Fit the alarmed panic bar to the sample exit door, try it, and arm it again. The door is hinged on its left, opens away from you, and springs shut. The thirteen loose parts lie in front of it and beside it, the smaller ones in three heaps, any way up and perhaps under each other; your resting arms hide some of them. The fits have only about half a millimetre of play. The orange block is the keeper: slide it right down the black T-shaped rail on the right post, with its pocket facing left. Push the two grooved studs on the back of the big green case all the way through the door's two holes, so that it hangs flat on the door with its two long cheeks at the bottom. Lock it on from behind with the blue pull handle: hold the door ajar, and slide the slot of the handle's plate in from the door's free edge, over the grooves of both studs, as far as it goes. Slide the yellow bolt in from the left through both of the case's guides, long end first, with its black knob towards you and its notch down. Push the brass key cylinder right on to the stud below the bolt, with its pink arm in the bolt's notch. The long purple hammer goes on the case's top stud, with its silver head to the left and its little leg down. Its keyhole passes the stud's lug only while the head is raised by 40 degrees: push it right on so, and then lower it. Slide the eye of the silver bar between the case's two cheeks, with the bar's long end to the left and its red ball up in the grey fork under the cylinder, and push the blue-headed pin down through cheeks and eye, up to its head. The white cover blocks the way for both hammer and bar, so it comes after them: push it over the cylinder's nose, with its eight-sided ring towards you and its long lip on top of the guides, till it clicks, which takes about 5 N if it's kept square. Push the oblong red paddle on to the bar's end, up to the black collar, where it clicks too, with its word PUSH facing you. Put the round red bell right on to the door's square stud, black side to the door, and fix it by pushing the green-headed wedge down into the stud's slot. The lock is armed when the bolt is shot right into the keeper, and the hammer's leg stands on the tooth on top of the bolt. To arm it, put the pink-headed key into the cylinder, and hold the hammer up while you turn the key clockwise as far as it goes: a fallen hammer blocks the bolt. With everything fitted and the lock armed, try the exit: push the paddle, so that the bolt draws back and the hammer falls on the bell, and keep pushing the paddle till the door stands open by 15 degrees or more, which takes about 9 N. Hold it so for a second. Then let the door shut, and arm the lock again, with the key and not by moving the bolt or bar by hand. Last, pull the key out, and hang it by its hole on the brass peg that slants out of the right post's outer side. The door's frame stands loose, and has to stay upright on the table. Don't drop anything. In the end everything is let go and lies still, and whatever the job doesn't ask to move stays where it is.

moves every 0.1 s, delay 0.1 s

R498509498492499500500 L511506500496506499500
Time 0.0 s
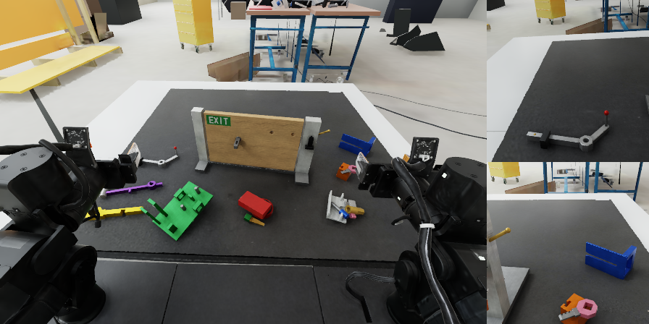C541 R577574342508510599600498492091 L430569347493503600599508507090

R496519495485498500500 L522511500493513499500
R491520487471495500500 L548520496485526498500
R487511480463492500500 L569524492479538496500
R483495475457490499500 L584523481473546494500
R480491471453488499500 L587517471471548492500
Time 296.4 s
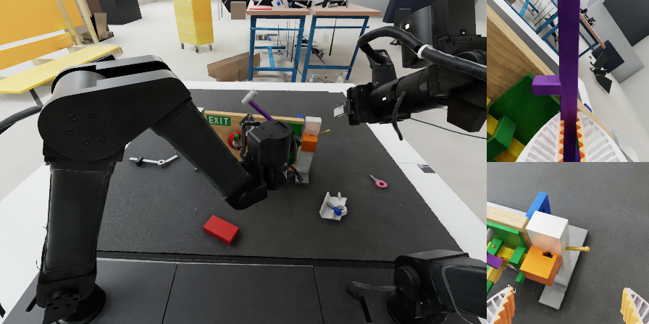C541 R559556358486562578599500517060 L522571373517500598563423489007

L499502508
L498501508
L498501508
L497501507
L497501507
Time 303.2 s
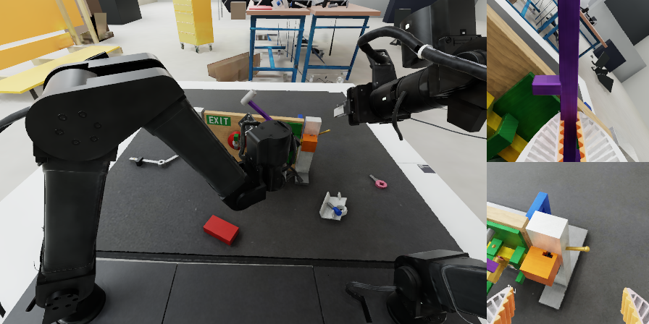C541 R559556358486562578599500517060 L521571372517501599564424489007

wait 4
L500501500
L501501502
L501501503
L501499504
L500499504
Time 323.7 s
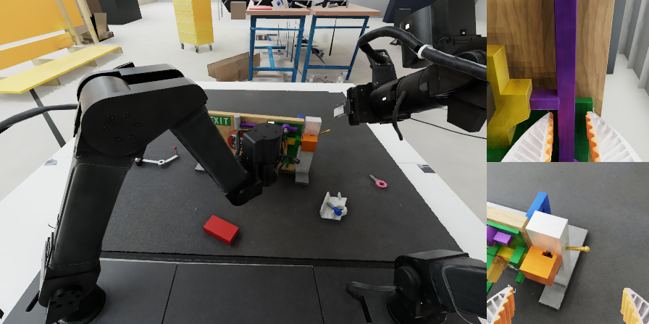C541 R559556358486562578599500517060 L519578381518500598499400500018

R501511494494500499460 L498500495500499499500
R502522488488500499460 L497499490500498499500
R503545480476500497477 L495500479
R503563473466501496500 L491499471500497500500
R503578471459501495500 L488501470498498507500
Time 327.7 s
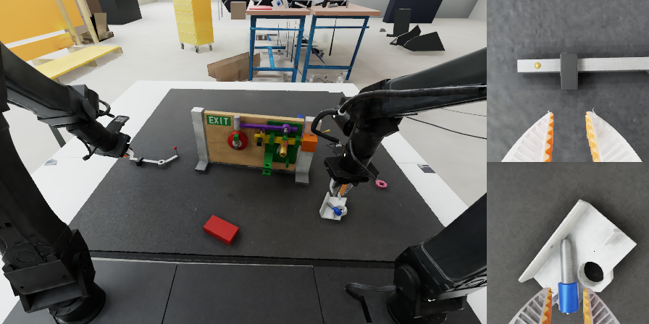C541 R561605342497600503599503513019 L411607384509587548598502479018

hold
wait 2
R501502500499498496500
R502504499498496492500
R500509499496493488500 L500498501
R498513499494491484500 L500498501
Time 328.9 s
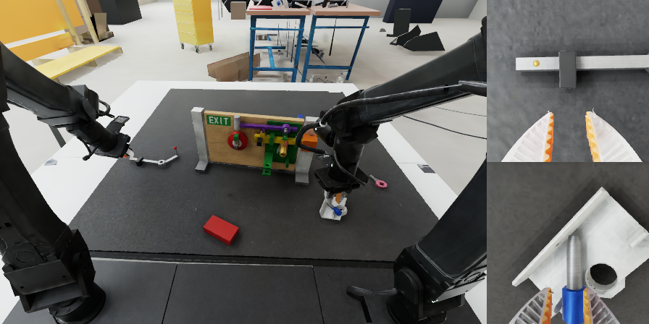C541 R559611340508600496597493522019 L411607384509587548598501479018

R503506506501499497500
R503504505501499497500
R503504504500499496500
R503504503500499496500
R503503503500499496500
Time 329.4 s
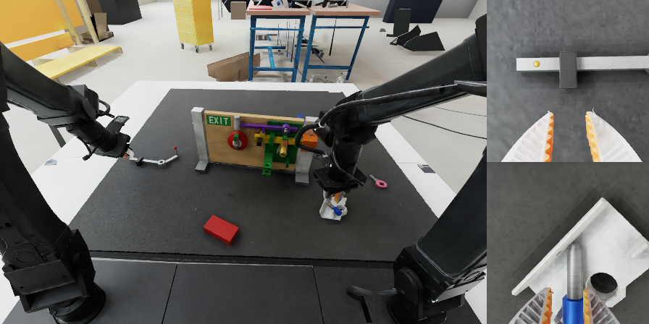C541 R559612341508600496597493522019 L411607384509587548598501479018

R503501504
R501500504
R500500503
R499499503
R498498502
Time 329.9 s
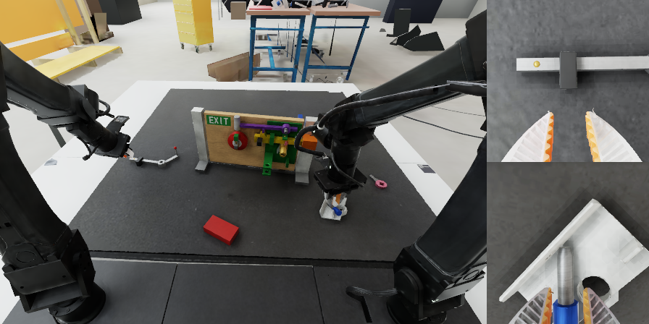C541 R561613341512599496597489522019 L411607384509587548598501479018

R498498502
R499498502
R499498502
R499499502
R499499502
hold
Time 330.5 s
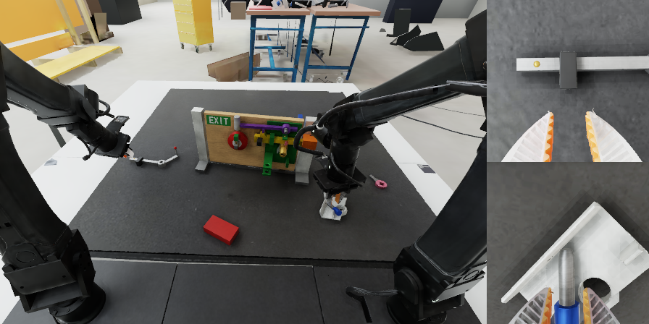C541 R560613341512599496597489522019 L411607384509587548598501479018

hold
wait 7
R500501501
R500502502501500501500
R500504502
R500506502
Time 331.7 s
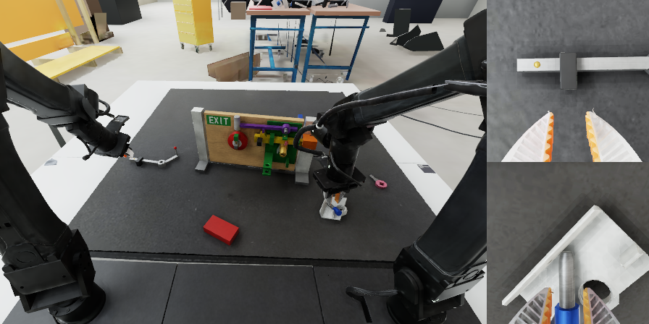C541 R560613342512599497597489522019 L411607384509587548598501479018

R501508501
R501510499
R502510497499500500500
R503510495
R505510494
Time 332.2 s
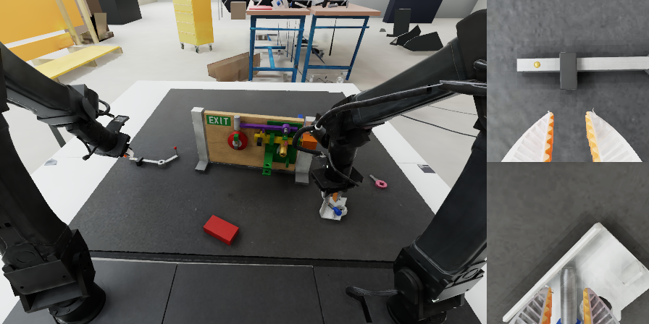C541 R560614344511599498597489522019 L411607384509587548598501479018

R506508494498499499500
R507508494497499499500
R508508494497499499500
R508508495
R508507496
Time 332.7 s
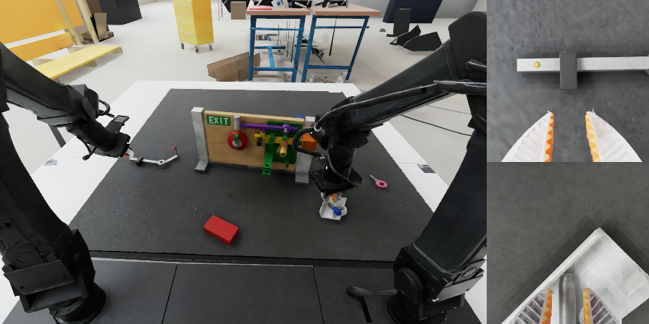C541 R560616344511599498597489522019 L411607384509587548598501479018

R507506496
R506506495
R506505495
R505505495
R505505494
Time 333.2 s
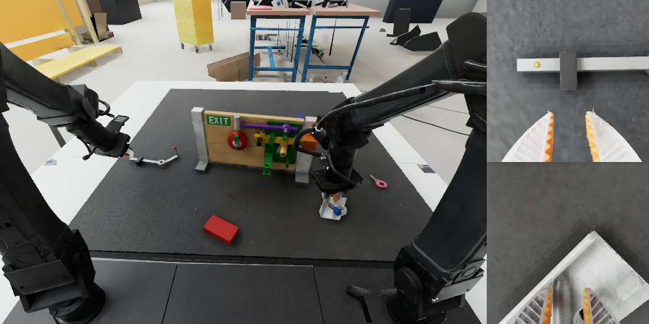C541 R561616345511599498597490522019 L411607384509587548598501479018

R504504494
R504504494
R504504494
R504504494
R504504494
R504504494
R504504494
R504504494
R504504494
R504504494
R503503493
R502502493
R501500493
R500498493
R499497491498501500500
R498497490497502500500
R498497488496502500500
R498497486496502500500
R499497487496503500500
R499497487496503500500
R499498488496503500500
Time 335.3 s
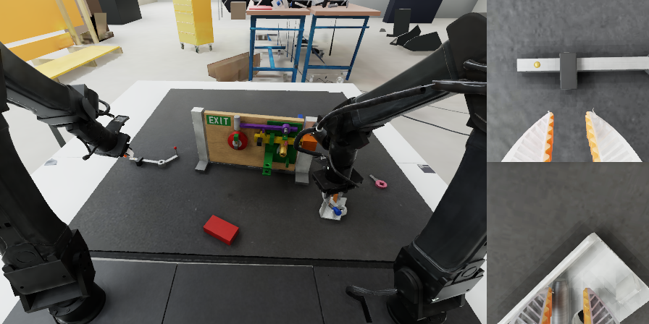C541 R561616345511599498597490523019 L411607384509587548598501479018

R499499488496502500500
R500500488497502500500
R500501488497502500500
R500502488496502500500
R500503488496502500500
R500503487496502500500
R500504487496502500500
R500504487496502500500
R500504487495502500500
R500504487495502500500
R500504487495502500500
R500504487495502500500
R500504487495502500500
R500504487495502500500
R500503487495502500500
R500503487496502500500
R500503487496502500500
R500504487495502500500
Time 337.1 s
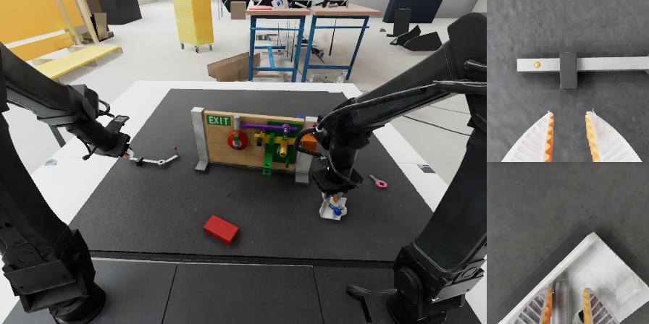C541 R561616345511599498597490522019 L411607384509587548598501479018

R500503487495501500500
R500503487495501500500
R500502487495501500500
R500501488496501500500
R500499490496501500500
R500496492497501500500
R499494494498501500500
R499492496
R499491497499501500500
R499491498
R498491496
R497491494
R497491492
R497491490
R497492490
R497493489499500501500
R497493493
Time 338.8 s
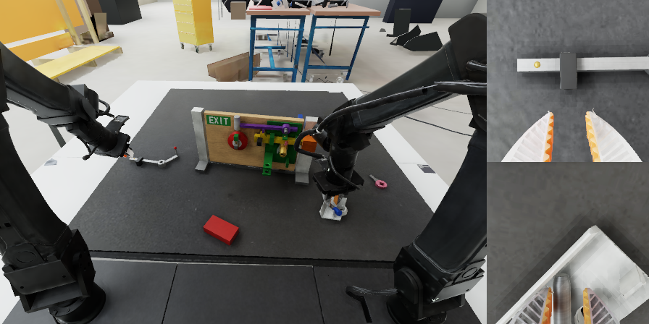C541 R561617343511599497597490521019 L411607384509587548598501479018

R497493497
R497492499
R497493499
R497493499
R496492500
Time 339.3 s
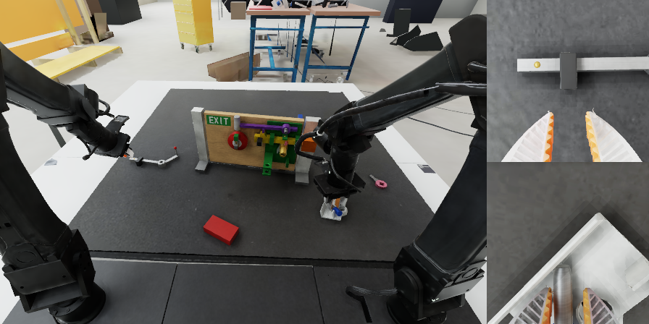C541 R561617341512599496597490522019 L411607384509587548598501479018

R496492501
R496492501
R496493502
R497494501
R497497500
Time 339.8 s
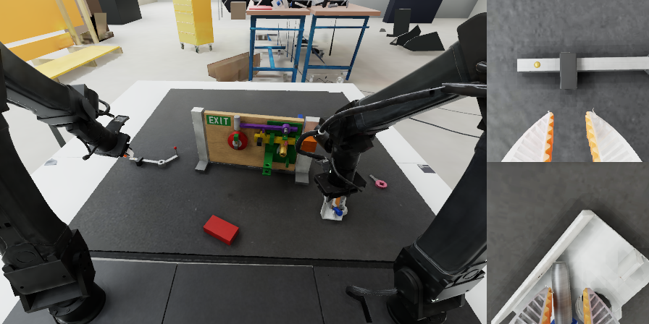C541 R561616342511599498597490521019 L411607384509587548598501479018

R498498499
R498499499
hold
hold
hold
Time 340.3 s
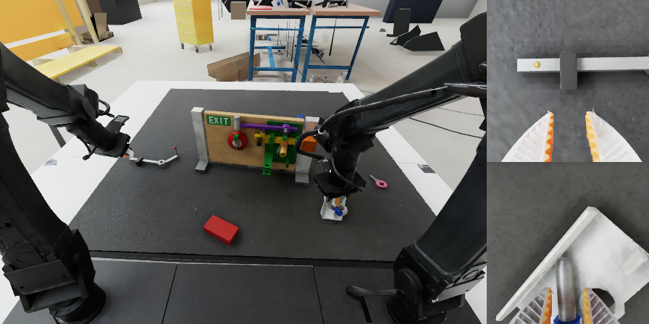C541 R561616341511599497597490522019 L411607384509587548598501479018

R500499502
R500499502
R500499502
R500499502
R500499502
R500499503
R500499503501499500500
R500499503501497500500
R499499503501496500500
R499500503501494500500
R499500503501493500500
R499500503501493500500
R499501504502494500500
R499502504502495500500
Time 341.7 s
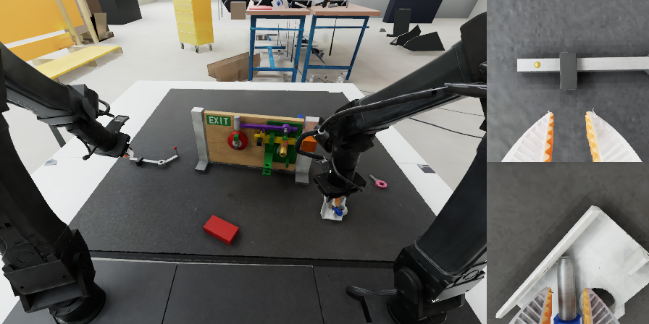C541 R561616341511599497596490525019 L411607384509587548598501479018

R499503504502496500500
R500504503502497500500
R500505504502498500500
R500505503
R500506503
R501507502
R501507502
